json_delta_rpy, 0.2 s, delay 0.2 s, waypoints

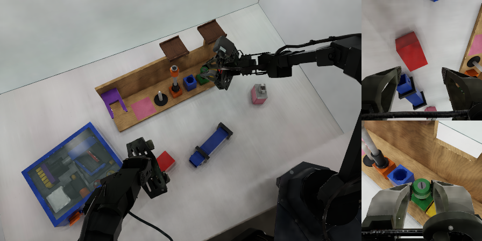R 496 -277 74, 63 49 -60, 60 -80 -2, 27. L 300 15 102, 23 -29 -93, 96 -8 27, 67. Camera 153 15 763, 31 -17 -94, -51 -86 -1

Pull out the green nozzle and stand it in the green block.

{"right": {"position": {"x": 0.2, "y": 0.5, "z": 0.9}, "rotation": {"roll": 0.7, "pitch": -0.2, "yaw": 0.1}, "grip": 0.00}, "left": {"position": {"x": -3.7, "y": 5.0, "z": -12.0}, "rotation": {"roll": 1.1, "pitch": 4.3, "yaw": 3.5}}}
